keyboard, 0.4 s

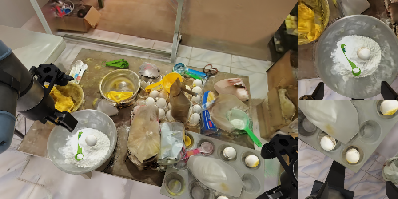R 324 552 60, 4 99 -14, 96 0 28, 87. L -268 518 259, 2 100 7, 95 0 -30, 88. Camera 741, 0 83 56, 100 0 0

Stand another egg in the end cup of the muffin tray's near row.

-
